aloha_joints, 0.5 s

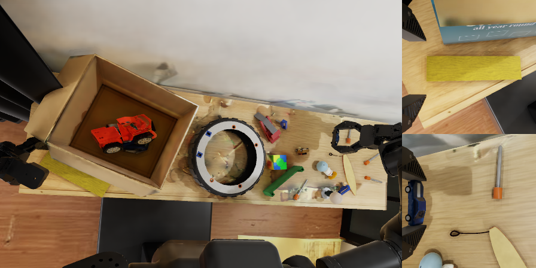R joints -121 -70 154 -54 147 20 -66, 414 -602 71, 3 20 -98, -99 13 0, 70. L joints -43 116 -63 -112 9 -28 -61, 241 455 97, 1 -20 -98, -90 43 -10, 82. Camera 277 230 1019, 9 -27 -96, 8 -96 28
[-0.753, 2.017, -1.106, -1.959, 0.164, -0.486, -1.063, 0.76, -2.107, -1.230, 2.682, -0.949, 2.572, 0.347, -1.146, 0.65]

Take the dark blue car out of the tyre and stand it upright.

[-0.753, 2.017, -1.106, -1.959, 0.164, -0.486, -1.063, 0.76, -2.536, -1.320, 2.891, -1.616, 3.108, -0.196, -1.061, 0.26]
